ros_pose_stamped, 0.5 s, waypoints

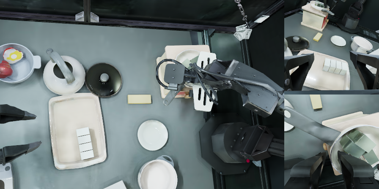R 167 -302 136, 14 -3 -99, 98 -15 14, 23. L 50 120 177, 14 -94 -30, -93 -23 28, 62. Camera 1 -1 774, 21 -22 -95, -5 -97 22
right_pose: {position: {x: 0.1672, y: -0.3021, z: 0.1365}, orientation: {x: 0.756, y: 0.650, z: 0.044, w: 0.056}}
right_gripper: {position: 0.0227}
left_pose: {position: {x: 0.0500, y: 0.1195, z: 0.1770}, orientation: {x: 0.684, y: -0.428, z: 0.386, w: 0.447}}
left_gripper: {position: 0.0618}

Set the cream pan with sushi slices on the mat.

right_pose: {position: {x: 0.1672, y: -0.3022, z: 0.1355}, orientation: {x: 0.760, y: 0.646, z: 0.042, w: 0.057}}
right_gripper: {position: 0.0000}
left_pose: {position: {x: 0.0499, y: 0.1195, z: 0.1771}, orientation: {x: 0.684, y: -0.428, z: 0.386, w: 0.448}}
